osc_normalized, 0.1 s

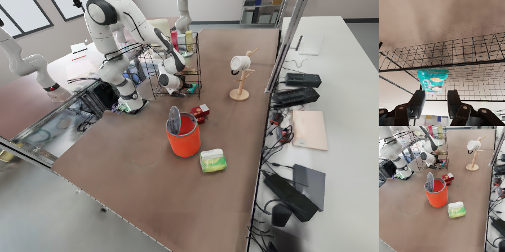R 381 278 86, 3 77 -64, -100 -1 -7, 35. Camera 851 -610 748, -33 56 -76, 91 39 -11

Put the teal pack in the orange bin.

[0.004, 0.000, 0.000, 0.000, 0.000, 0.000, -0.99]
